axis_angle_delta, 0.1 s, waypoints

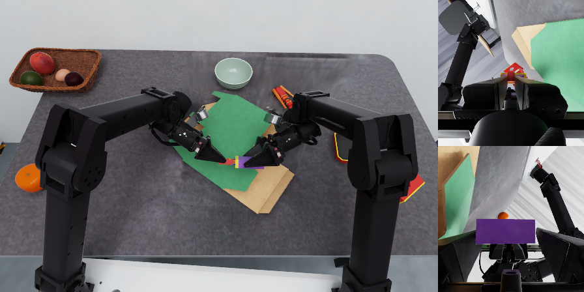R 308 -77 119, -38 87 -31, -66 -2 75, 69. L 312 -11 117, -40 -85 -36, 65 1 -76, 12. Camera -18 5 717, 53 -1 -85, 2 -100 3

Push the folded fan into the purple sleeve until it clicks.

right position: 0.0 0.0 0.0; rotation: 0.07 -0.99 0.09 0.8; gripper: 7.0
left position: -0.1 -0.1 0.3; rotation: -1.00 0.02 -0.08 1.0; gripper: 0.0
